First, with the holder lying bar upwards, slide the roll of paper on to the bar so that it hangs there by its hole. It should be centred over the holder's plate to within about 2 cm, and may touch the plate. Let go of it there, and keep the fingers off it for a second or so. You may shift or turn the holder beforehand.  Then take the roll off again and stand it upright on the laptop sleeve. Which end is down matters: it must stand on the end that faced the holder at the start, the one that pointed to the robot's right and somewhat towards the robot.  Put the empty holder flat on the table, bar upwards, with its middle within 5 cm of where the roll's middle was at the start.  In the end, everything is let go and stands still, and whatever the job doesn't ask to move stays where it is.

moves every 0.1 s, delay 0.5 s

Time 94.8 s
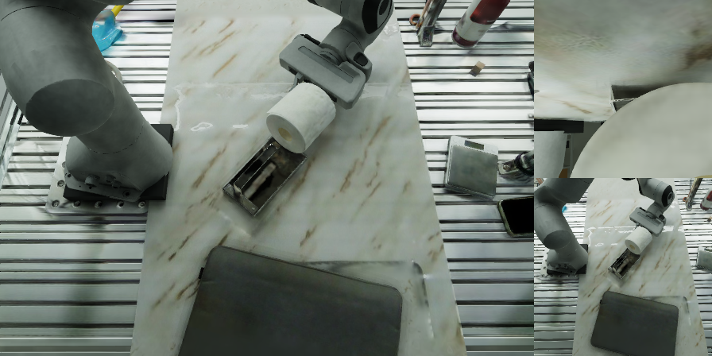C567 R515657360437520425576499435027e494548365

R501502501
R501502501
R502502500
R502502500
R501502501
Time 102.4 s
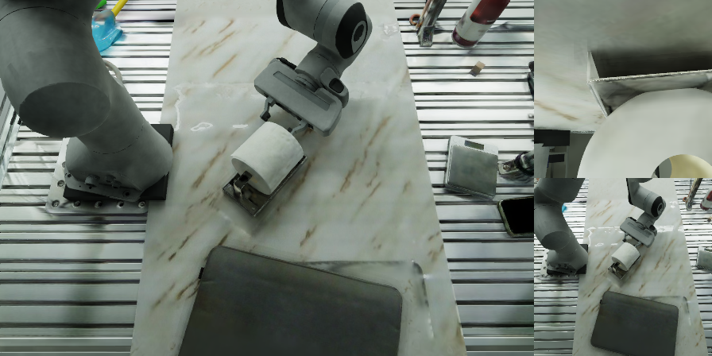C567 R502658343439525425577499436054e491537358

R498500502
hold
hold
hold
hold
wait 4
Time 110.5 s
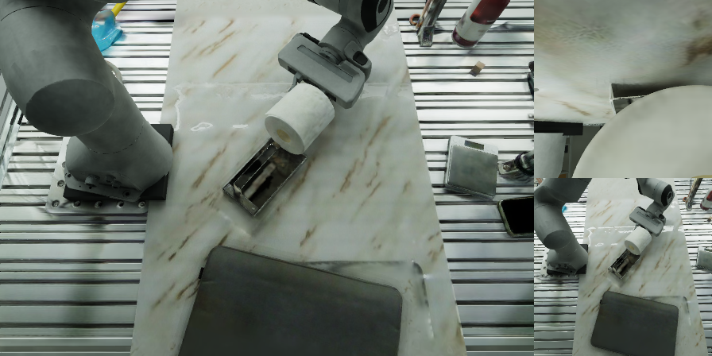C567 R515657360437522425577500436027e493546365

R509457494510500492490
R512439490514500489490
R512427481518500485490
R511423474521500482490
R504434459523499480490
R496448448523499480490
R488469441521498481490
R483486439519497482490
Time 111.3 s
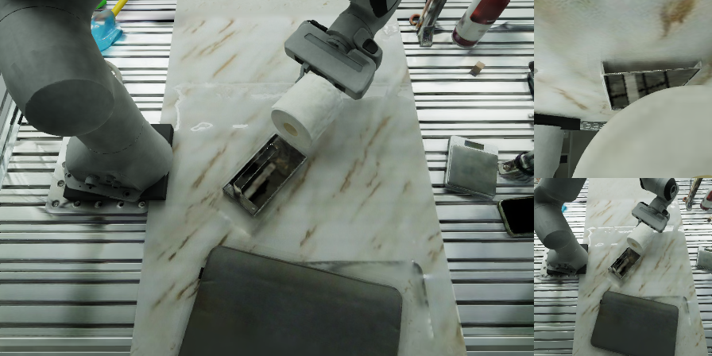C567 R519647360438530427576500435027e489538361

R480496443516496484490
R479503446514496485490
R480505448514496485490
R481506449514496485490
R484504460510496487490
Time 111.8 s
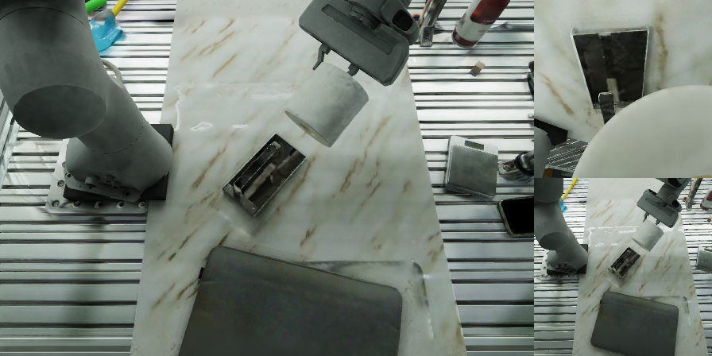C567 R524625348445560441574502433027e472514345

R484503460510497487490
R485504460511496486490
R485505455512496485490
R486504462510497488490
R484503462510497488490
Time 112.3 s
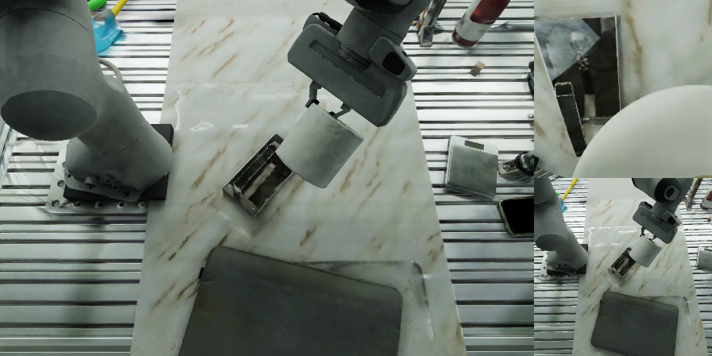C567 R521626330454575452575503433027e459506335

R485504462511497487490
R485505458512497485490
R486503466509497488490
R486503465509497487490
R487503465510496487490
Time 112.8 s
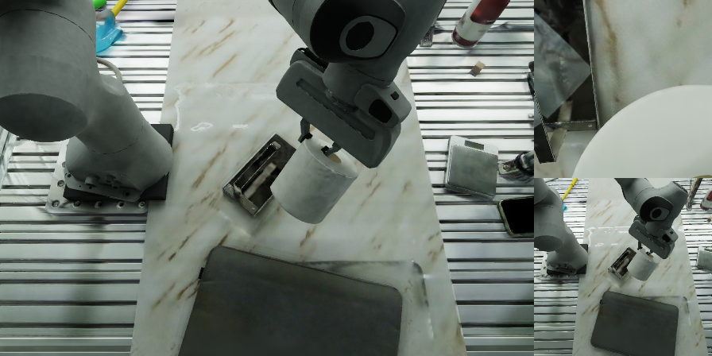C567 R517629314465587465575503433027e448502327

R487505461511496485490
R487504469509497488490
R487504469510498488490
R488504469511498487490
R489504465513498486490
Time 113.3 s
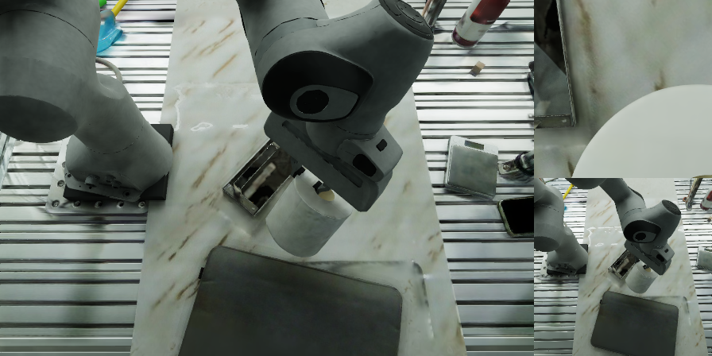C567 R514631299475594477575504433027e441501322

R490504472510499488490
R490505470510499488490
R492506468510499487490
R491508463511498486490
R493508469507498489490
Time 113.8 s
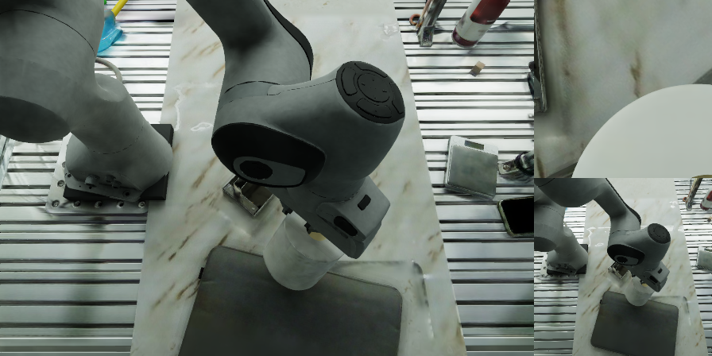C567 R511632284486598489576503435027e438501318

R495510466506498490490
R498512467505498491490
R499514466505499492490
R499513473502499495490
R498515478
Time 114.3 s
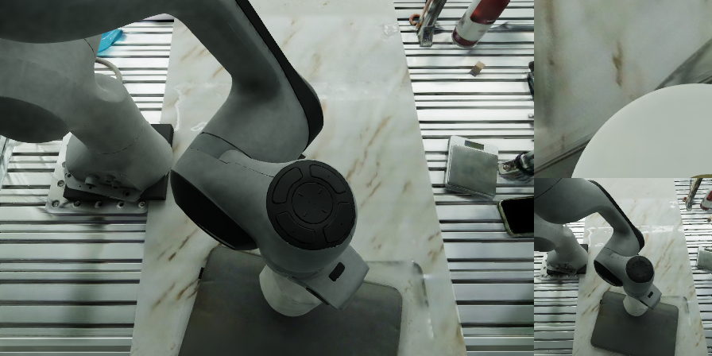C567 R507634271500600506576504435027e438502315

R498516484501498499490
R498516487
R497516487
R496514488501499500490
R496511491
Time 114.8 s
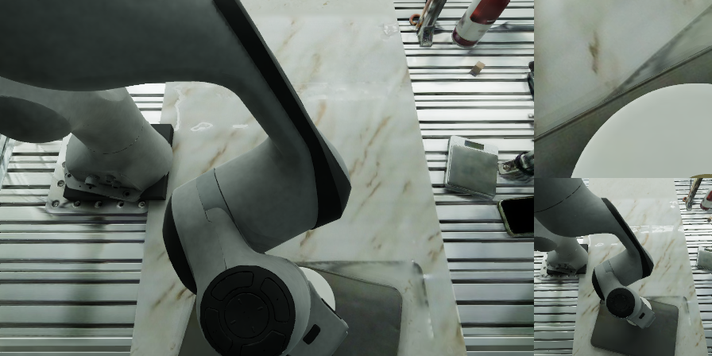C567 R505637260512598515576501435027e446503313

R497511494
R497511496
R498512498
R497512498
R497510498
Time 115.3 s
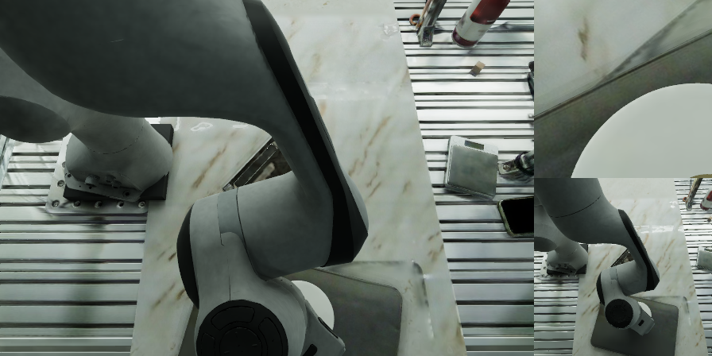C567 R505641255513598517577500436027e455505313

R497507498
R497505498
R497504499
R497503499
R497503499
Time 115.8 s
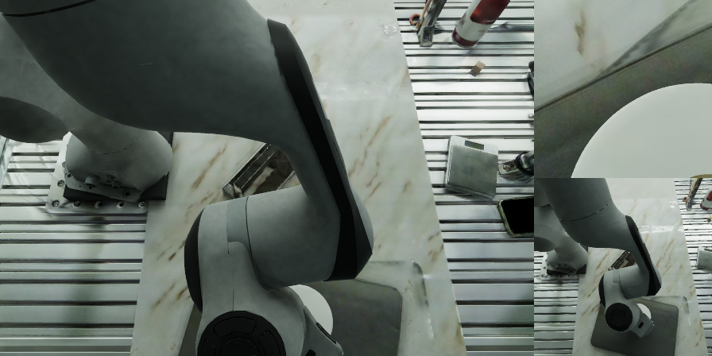C567 R505644254514598517577501436027e459507313

R497503499
R498502499
hold
hold
hold
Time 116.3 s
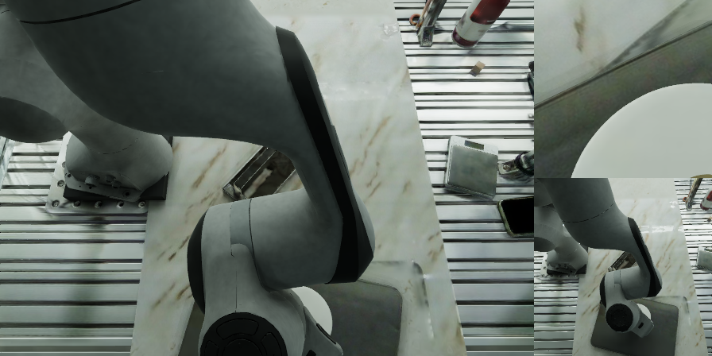C567 R505645254513598517577501436027e461508312

R500501500500500500517
R500501500500500500517
R500501500500500500517
hold
hold
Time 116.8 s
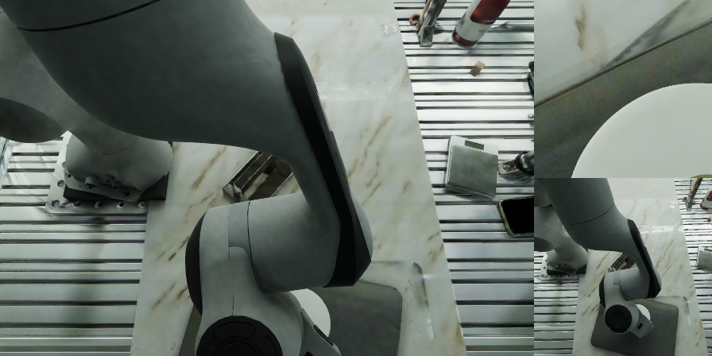C567 R504645254513598518577501436027e461508312

hold
hold
hold
hold
hold
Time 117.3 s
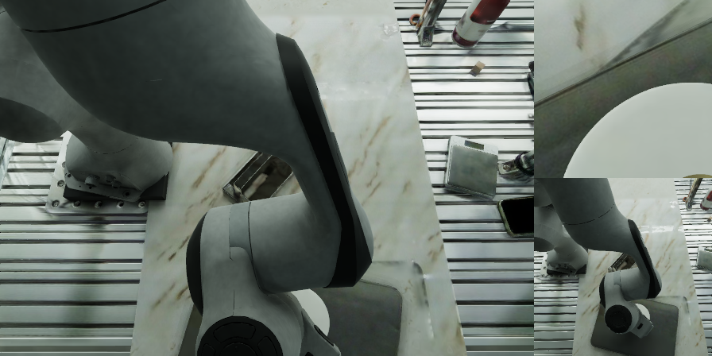C567 R504645254513598518577501436044e461508312

hold
R500488500
R501477500
R500468509498500502500
R499462520496501503500
R497471538494502504500
R495482552493502504500
R492492561492502505500
R493497550493502503500
R493499549492502503506
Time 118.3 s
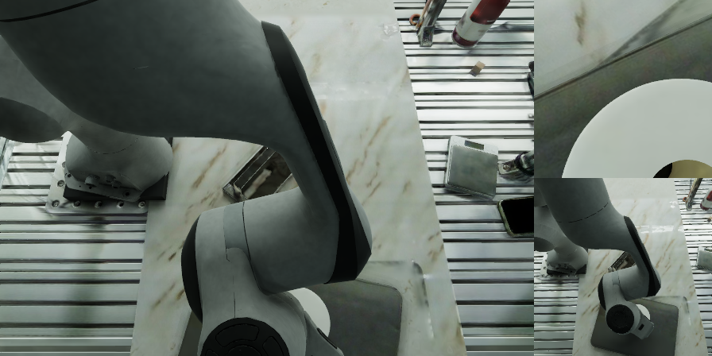C567 R504641252511598515578501437044e457506312

R492499547491502504506
R491500550490502505505
R492499540492502503500
R492499541492502503500
R491499542491502504500
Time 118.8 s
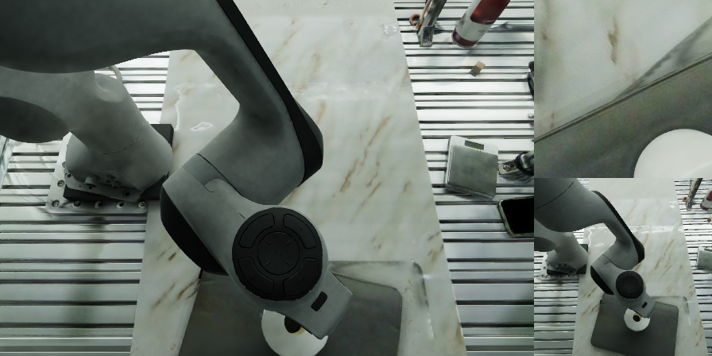C567 R503637267502600506578503437044e440502314

R490500547489502506500
R490499538491502505500
R489500538491502505506
R488501538491502506506
R487502541490502506505
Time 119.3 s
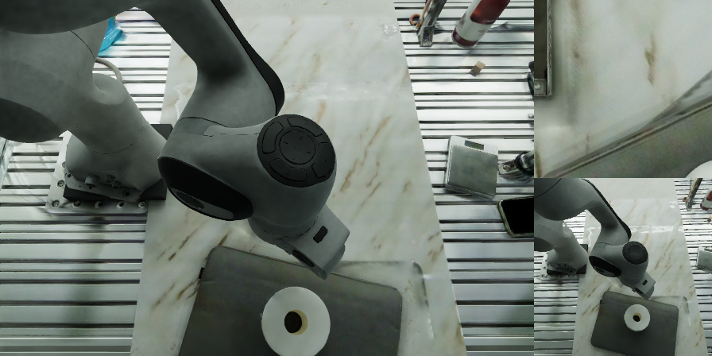C567 R502638282494600496578502437048e435501317

R487506545491501506500
R488510547491501505500
R489510540492501504500
R490514535494501502500
R491516529495501502500
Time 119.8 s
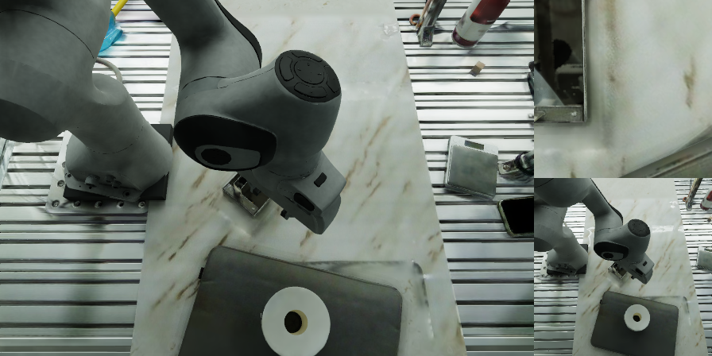C567 R500639296487598486577502437051e434501321

R493517524496501501500
R495516521497501500500
R497512515
R497510513
R498509512
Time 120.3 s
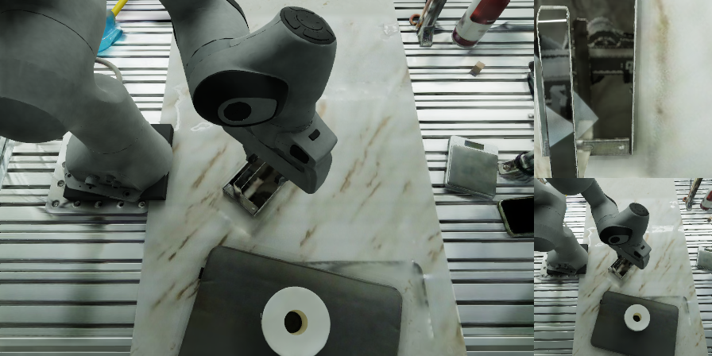C567 R497643312482596480577501437051e437501324

R498508512
R498508512
R498508512
R499508511
R499508511
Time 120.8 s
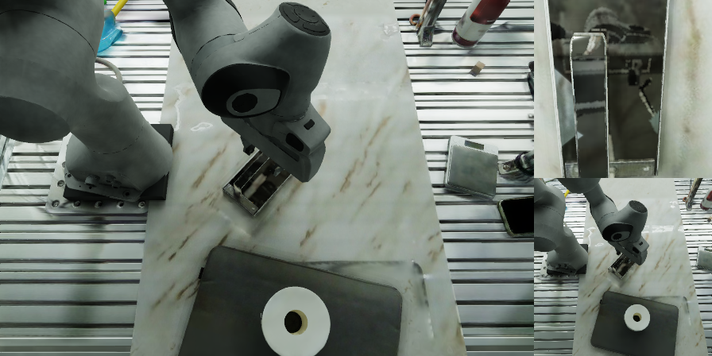C567 R496647318480596479577502436051e442501325

R499507509
R500505506
R500503504
R501502503
R501502503
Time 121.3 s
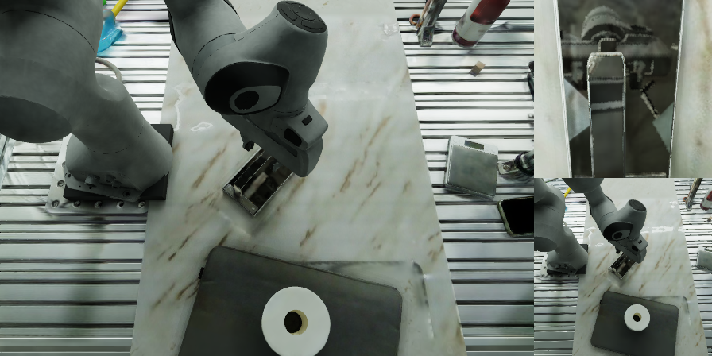C567 R495649321480596479577502436051e445502326

R501502503
R501502503
R500501502
hold
hold
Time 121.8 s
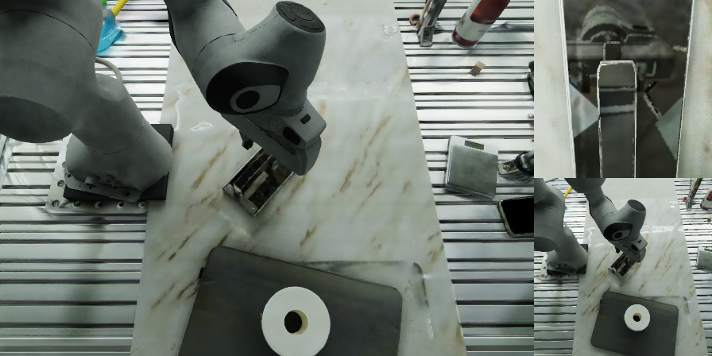C567 R495650322480596479577502436051e447502326

hold
hold
hold
hold
hold
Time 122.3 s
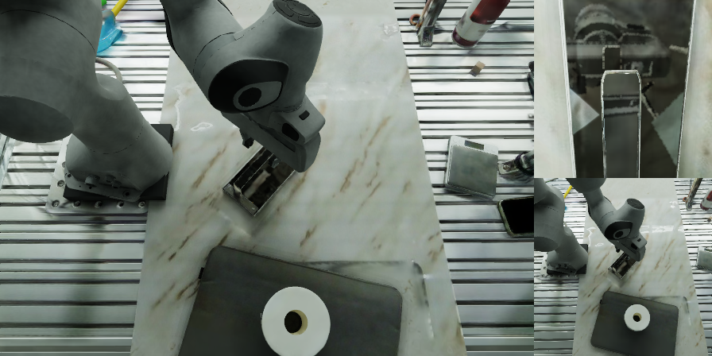C567 R495651324481596477577500436051e448502327

hold
hold
R499506498
R498511497
R497514496
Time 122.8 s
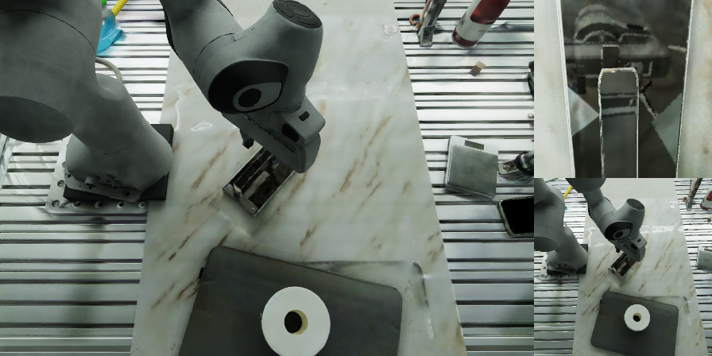C567 R495651323481596477577500436051e448502327

R497513497
R498512497
R499511496
R499511495
R499512495
R499512495
R499510496
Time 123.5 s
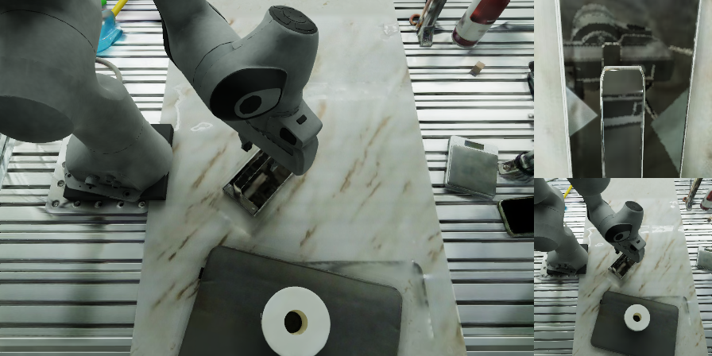C567 R494654323482596477578500437051e451503326

R500507496
R500504497
R501502497
R501501497
R500501497
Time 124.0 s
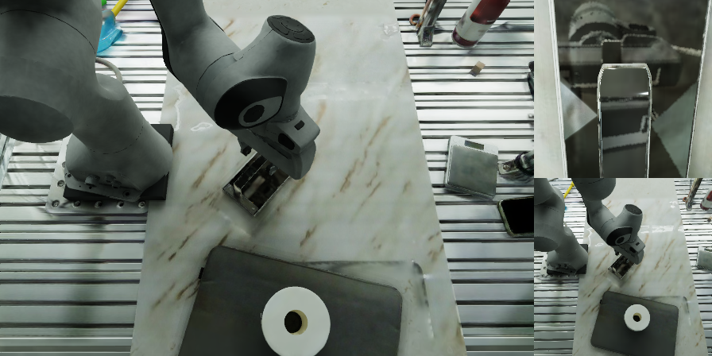C567 R494657322482596477578500437051e456504326

R500501498
hold
hold
hold
hold
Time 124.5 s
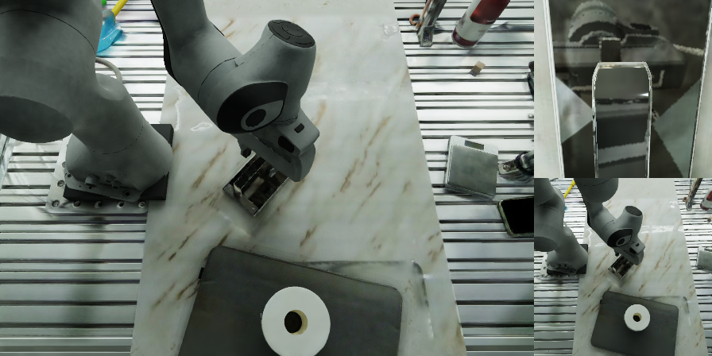C567 R494658322481595477577500437051e458505326

hold
hold
hold
hold
R500500500500500500495
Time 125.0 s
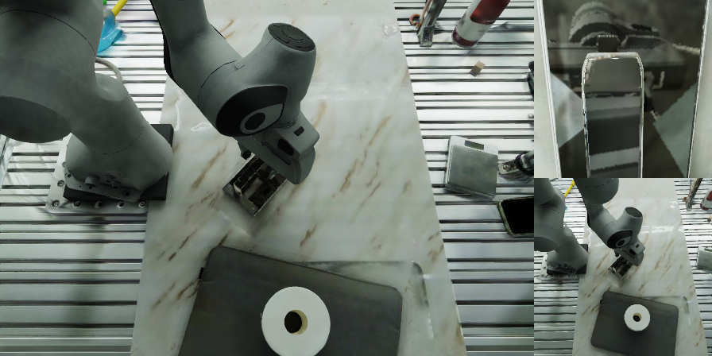C567 R494658321481596477577500436051e459505325

R500500500500500500495
R500500500500500500495
R500500500500500500491
R500500500500500500491
R500500500500500500491
R500500500500500500491
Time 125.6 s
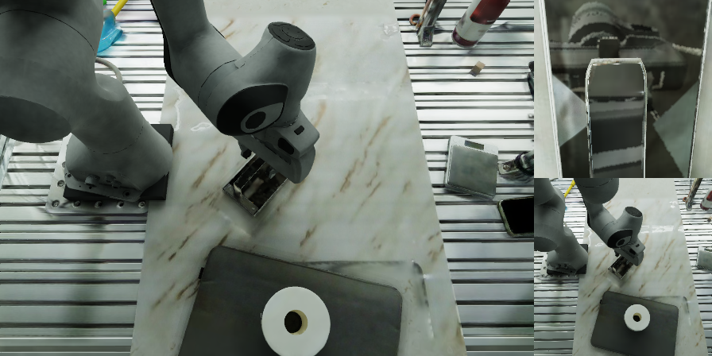C567 R494658321481596477577500436046e459505325

R500500500500500500491
R500500500500500500491
R500500500500500500492
R500500500500500500495
R500500500500500500492
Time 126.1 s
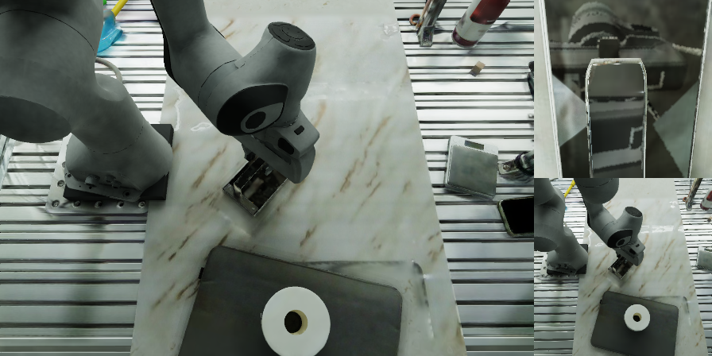C567 R494658321481596477577500436026e459505325

R500500500500500500495
R500500500500500500495
R502490503500500500495
R505480507500500500506
R512474517
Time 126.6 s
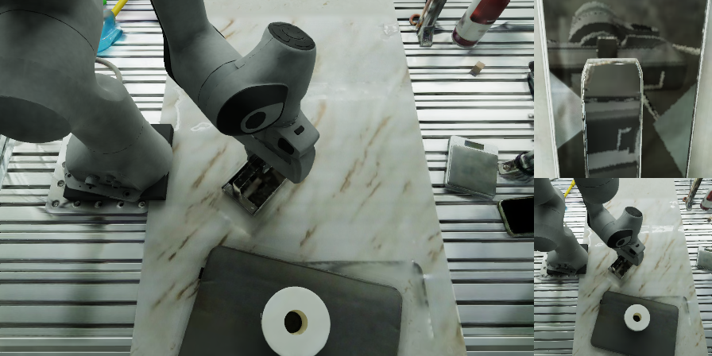C567 R494658321481596477577500436017e459505325

R518468525
R517471524
R519477529
R520484533
R522489536
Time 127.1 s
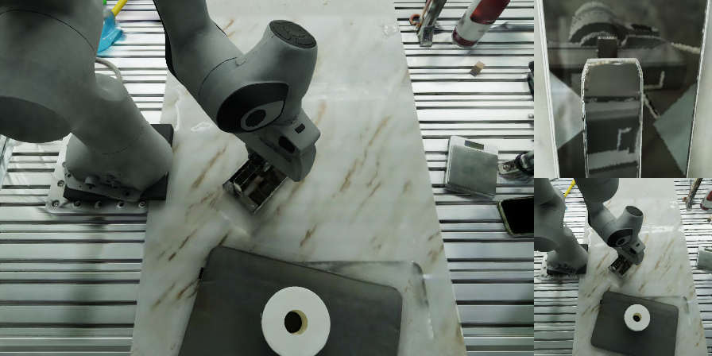C567 R494658323481596478576500435017e458505326

R525492539
R526496541500499503500
R526498541500500503500
R527499542499501503500
R527499543499501503500
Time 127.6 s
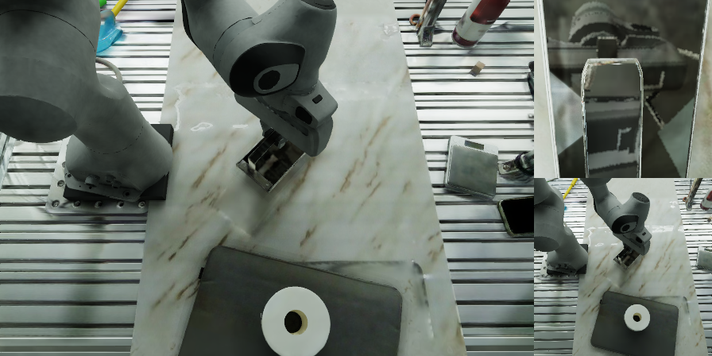C567 R502651333483596478576498435017e453503330

R527499543499501503500
R527499544499501503500
R527499544499502503500
R527499543500502503500
R526500543500502504500
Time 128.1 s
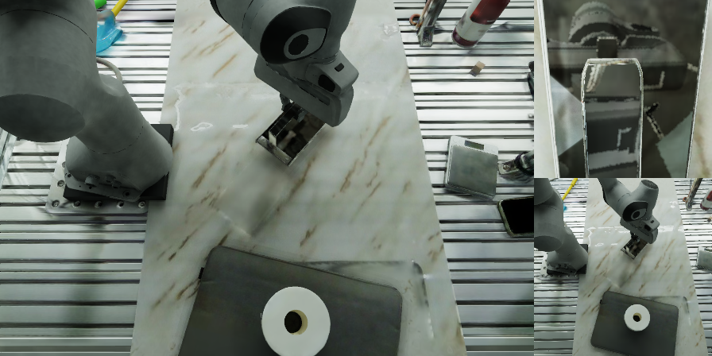C567 R512650347484596478577498437017e458505334

R524502540499501504500
R521503535499501503500
R515502527499501503500
R510506520499502503500
R507507515499502503500
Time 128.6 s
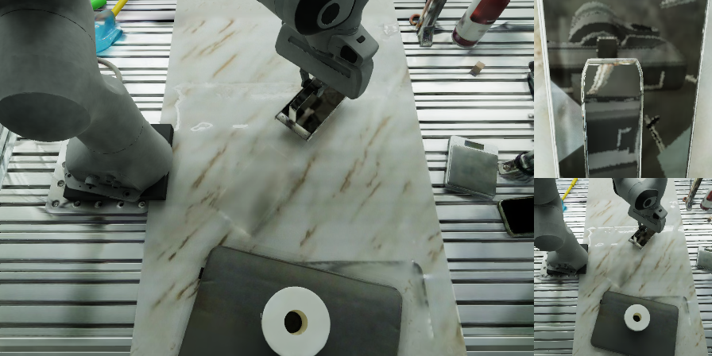C567 R522650362484596478577498437017e466509339

R505508512499501503500
R504507511
R503505510
R503504508
R502504507
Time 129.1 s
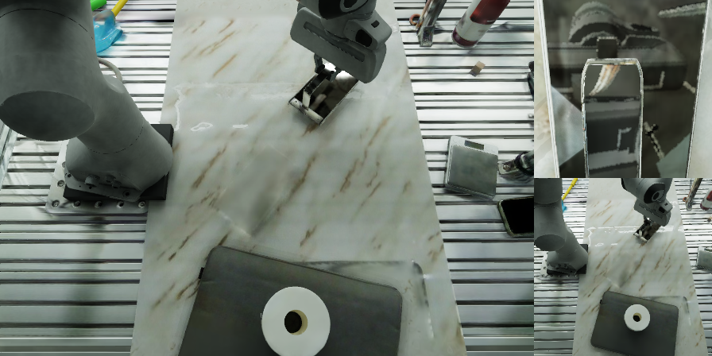C567 R530653372484596478577499437017e473514343

R501504506
R501504505
R501501504
R501500503
R500500502
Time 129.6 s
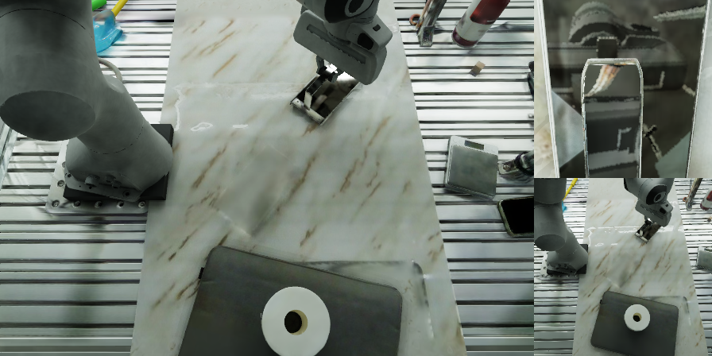C567 R531657375482596478577500436017e477517345

R500500502
R500500502
R500500502
R500500502
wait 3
R499500499500501501533
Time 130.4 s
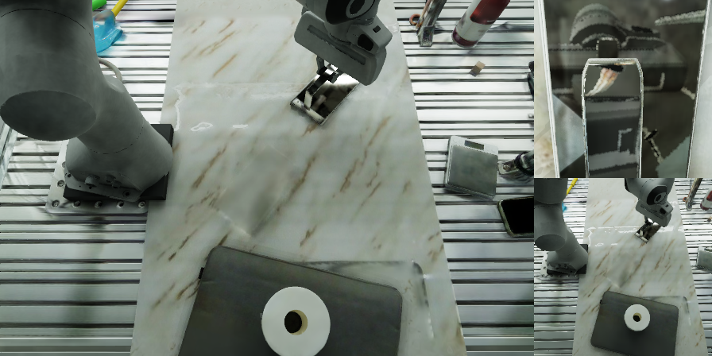C567 R531658376482596478577500436017e478518345

R499500499500501501533
R499500500500501501523
hold
R500498500
R500498500
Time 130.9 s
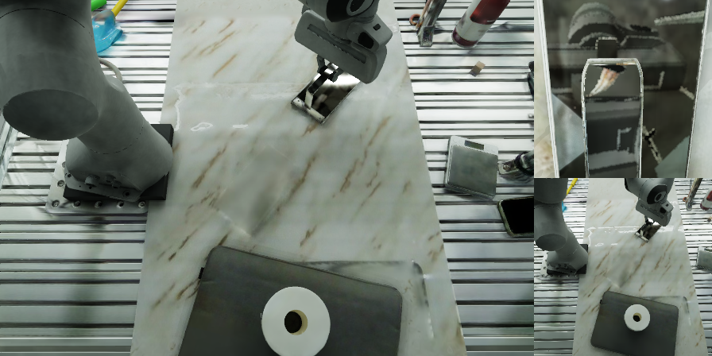C567 R532658377482596477577499437022e478519346

R500498500
R499498500
R499498499
R501487502
R503476505
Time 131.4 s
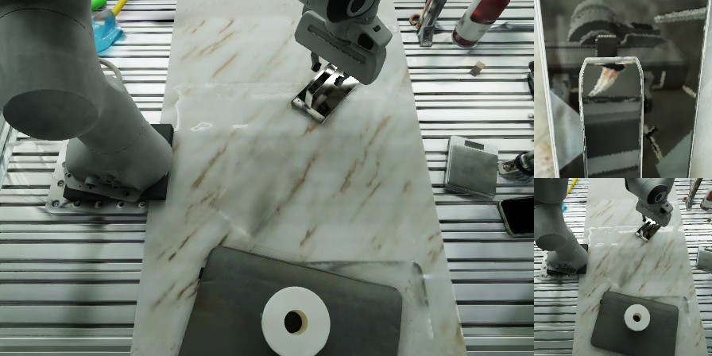C567 R531659376481595477577500436049e479519346

R499457506
R492441507
R487440505
R484445502501497499500
R485464497501497499500
R487481494
R489494493
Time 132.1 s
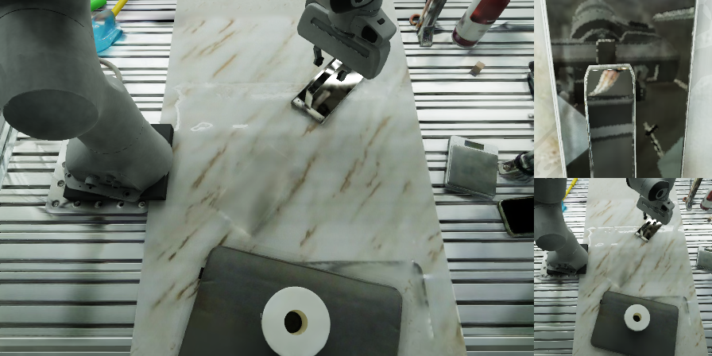C567 R532653378480595477575500434049e476517346

R491500494
R494501496
R498500498
R501498500
R503498501
